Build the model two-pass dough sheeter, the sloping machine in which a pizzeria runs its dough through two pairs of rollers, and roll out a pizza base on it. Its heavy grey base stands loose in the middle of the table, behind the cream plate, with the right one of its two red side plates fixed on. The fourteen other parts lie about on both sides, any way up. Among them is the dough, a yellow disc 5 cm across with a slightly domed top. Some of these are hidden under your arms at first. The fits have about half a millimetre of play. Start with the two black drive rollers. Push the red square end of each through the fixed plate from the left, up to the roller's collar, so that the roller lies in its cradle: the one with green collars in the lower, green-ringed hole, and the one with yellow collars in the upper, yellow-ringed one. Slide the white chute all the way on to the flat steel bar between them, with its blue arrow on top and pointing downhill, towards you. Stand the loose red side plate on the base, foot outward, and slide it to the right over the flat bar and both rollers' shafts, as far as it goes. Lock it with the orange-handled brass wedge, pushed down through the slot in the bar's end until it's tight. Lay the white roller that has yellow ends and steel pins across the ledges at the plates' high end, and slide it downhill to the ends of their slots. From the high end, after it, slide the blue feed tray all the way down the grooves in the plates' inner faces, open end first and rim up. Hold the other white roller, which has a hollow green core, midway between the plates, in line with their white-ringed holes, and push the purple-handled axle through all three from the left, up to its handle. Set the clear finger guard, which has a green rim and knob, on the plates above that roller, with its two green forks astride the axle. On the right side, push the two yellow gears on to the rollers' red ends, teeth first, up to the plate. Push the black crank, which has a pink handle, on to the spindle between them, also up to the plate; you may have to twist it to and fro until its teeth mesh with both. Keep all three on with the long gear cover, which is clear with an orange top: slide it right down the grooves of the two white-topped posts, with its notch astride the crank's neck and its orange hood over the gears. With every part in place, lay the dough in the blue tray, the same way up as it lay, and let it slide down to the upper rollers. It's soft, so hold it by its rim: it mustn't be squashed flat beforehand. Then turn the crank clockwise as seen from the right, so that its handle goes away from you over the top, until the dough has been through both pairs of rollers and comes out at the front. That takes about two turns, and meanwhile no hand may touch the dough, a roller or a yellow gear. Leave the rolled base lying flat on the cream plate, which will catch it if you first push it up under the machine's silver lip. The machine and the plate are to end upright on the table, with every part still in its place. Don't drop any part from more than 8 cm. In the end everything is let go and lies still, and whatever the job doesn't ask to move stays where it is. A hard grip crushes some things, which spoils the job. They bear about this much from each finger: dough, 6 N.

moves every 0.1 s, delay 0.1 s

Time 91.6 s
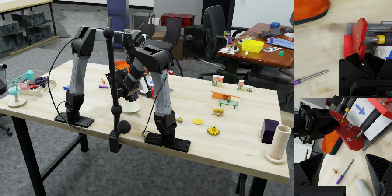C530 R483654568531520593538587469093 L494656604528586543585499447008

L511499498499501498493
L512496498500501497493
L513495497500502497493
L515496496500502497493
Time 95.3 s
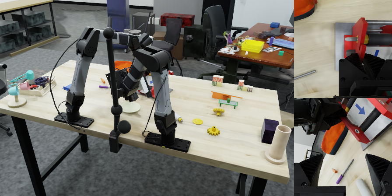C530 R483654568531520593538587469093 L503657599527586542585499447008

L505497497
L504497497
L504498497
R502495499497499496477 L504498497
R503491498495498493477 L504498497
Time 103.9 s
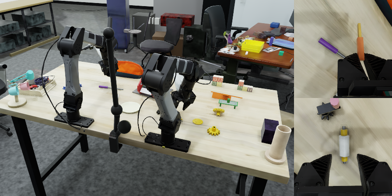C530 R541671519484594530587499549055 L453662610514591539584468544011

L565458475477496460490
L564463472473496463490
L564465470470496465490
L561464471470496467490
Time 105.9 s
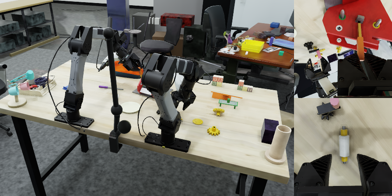C530 R541671519484594530587499549055 L494647593572568486548465580011

L504499497
hold
hold
hold
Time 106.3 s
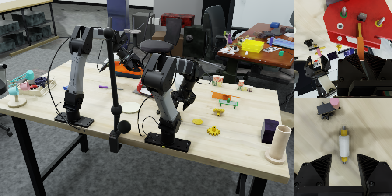C530 R541671519484594530587499549055 L495647592572567485548467581011

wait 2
L502500500
L503501500
L504502500
L505504499500501500490
L505505498
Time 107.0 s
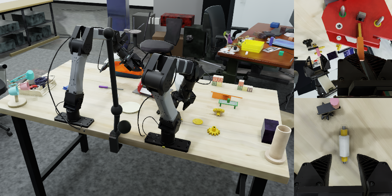C530 R541671519484594530587499549055 L496647592573567485548466581011

L505506498
L504504497
L503504496
L503503496
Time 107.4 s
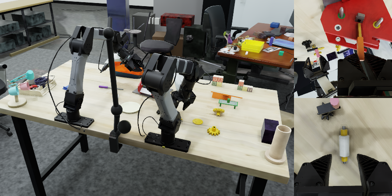C530 R541671519484594530587499549055 L497648593573567486548465581011

L503504496
L503504496
L502503496
L502503496
L502502496
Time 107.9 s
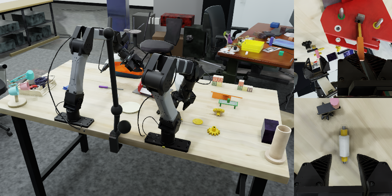C530 R541671519484594530587499549055 L497648593572567486548465580011

L501501496
L501500496
L502500497
L502499497
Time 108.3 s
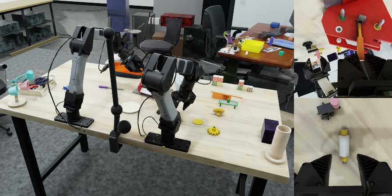C530 R541671519484594530587499549055 L497649593572568485548466581011

L502499497
L502499497
L502499497
L502499498
L501499498
L501500499
L500500500499502499490
L500501501
L500501502
L500498503500501497490
L500499504
L499500503
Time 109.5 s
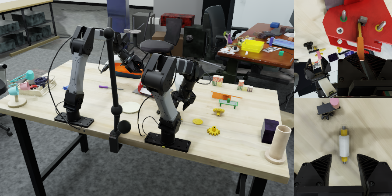C530 R541671519484594530587499549055 L497650592572568485549467581011

L499500503500501497490
L499500503502501496490
L499500503504501495490
L499500503506501495490
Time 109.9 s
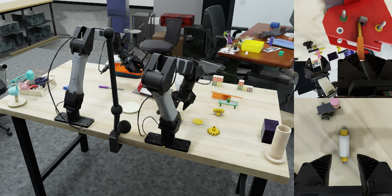C530 R541671519484594530587499549055 L497650592574565484548466581012

L498501503507501496490
L498501503508501497490
L500500500500500500490
L500500500500500500490
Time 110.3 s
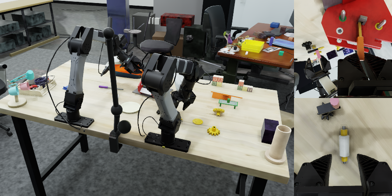C530 R541671519484594530587499549055 L496650592576563486547461580011

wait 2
L500500501
L500500502
L499500503501501500490
L499500504
L499499504
L498499505502501500490
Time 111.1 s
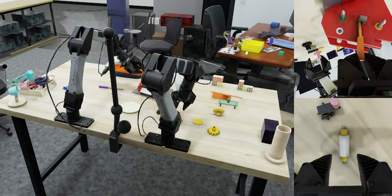C530 R541671519484594530587499549055 L496650592576563486547461579011

L498500506503501499490
L498500506504501498490
L498501506505500498490
L498502506506500497490
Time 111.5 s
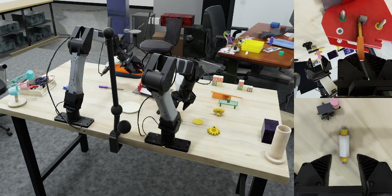C530 R541671519484594530587499549055 L496650592577562485547460579011

L497502505507500497490
L500500500500500500490
L500500500500500500490
hold
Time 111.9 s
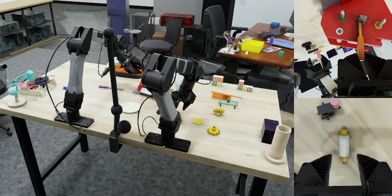C530 R541671519484594530587499549055 L496650592579560486546458578011

hold
L499500502
L498499503
L498499504
L497498505
L498498507
L498498508
L498498508
L498498509
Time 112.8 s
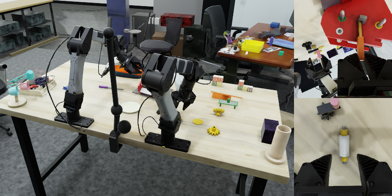C530 R541671519484594530587499549055 L496650592578560486546458578011

L498498508
L498498508
L498498508
L498498508
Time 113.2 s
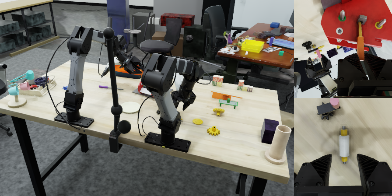C530 R541671519484594530587499549055 L496650592578560485547459578011

L498498508
L498498508
L498498508
L498498508
L498498508503500499490
L498498508504501499490
L497498508505502499490
L497498508506503499490
L497498509507503499490
L498498509507503499490
L498499510506502499490
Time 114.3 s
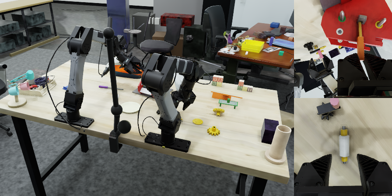C530 R541671519484594530587499549055 L496650591578561485549456576011

L498499511505501499490
L498499512505501499490
L498500512505500499490
L498501513505500499490
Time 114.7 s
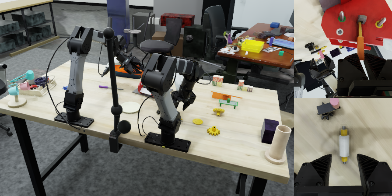C530 R541671519484594530587499549055 L496651591578560484549456575011

L498502513504500500490
L498501513505500500490
L498501513505500500490
L498502513505500500490
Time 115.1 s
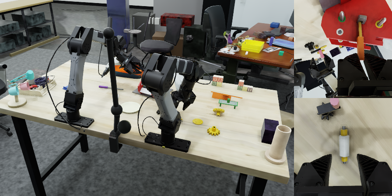C530 R541671519484594530587499549055 L496650591579560484549456575011

L498502513505500500490
L498502513505500500490
L498502513505500501490
L498502513505500501490
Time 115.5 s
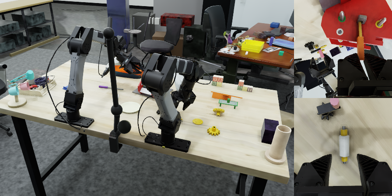C530 R541671519484594530587499549055 L496650591579559483549456575011

L498501513506500501490
L498501513506499501490
L498502513506499501490
L497499507502499501490
L497496502499498502490
L497496502499498502490
L496494503499497502490
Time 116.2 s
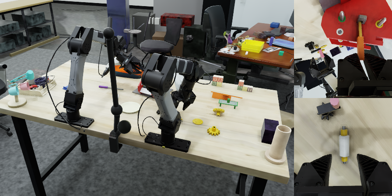C530 R541671519484594530587499549055 L496651591579559483549457575011

L495492504500496502490
L495489503500496503490
L494488502500497503490
L496488505501497502490
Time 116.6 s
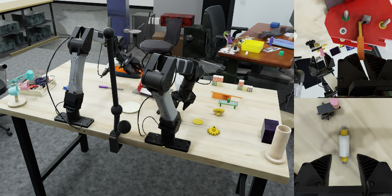C530 R541671519484594530587499549055 L495652589577561481549462578011

L500486509503498501490
L501487511503498500490
L502488512503498500490
L503490513503498500490
